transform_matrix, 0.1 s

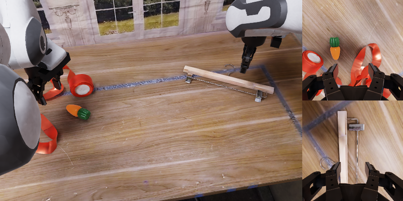R 666 -383 137, 0 0 -100, -86 51 0, 49. L 606 268 188, 0 0 -100, -79 61 0, 60. Camera -16 77 860, 62 -12 -78, -18 -98 0
right matrix: -0.510 -0.860 0.001 0.666 -0.860 0.510 -0.002 -0.383 0.001 -0.001 -1.000 0.137; gripper: 0.049
left matrix: -0.615 -0.789 -0.004 0.606 -0.789 0.615 -0.002 0.268 0.004 0.001 -1.000 0.188; gripper: 0.060

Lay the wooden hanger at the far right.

right matrix: -0.507 -0.862 -0.004 0.665 -0.862 0.507 0.002 -0.383 0.001 0.004 -1.000 0.139
left matrix: -0.614 -0.789 -0.004 0.606 -0.789 0.614 -0.003 0.268 0.005 0.001 -1.000 0.188
